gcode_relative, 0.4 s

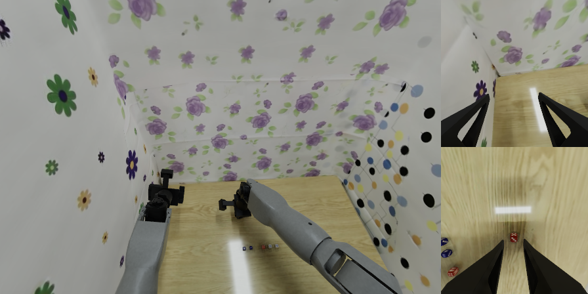R 571 -23 33, -1 15 -99, 100 6 0, 35. L 605 275 209, 79 6 -60, -4 -99 -14, 89. Base. Camera 156 60 930, 69 0 -73, 0 -100 0

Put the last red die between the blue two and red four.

T1 G91 G1 X-1.3 Y-0.9 Z-10.0 A-0.4 B0.6 C-0.4 S35.9
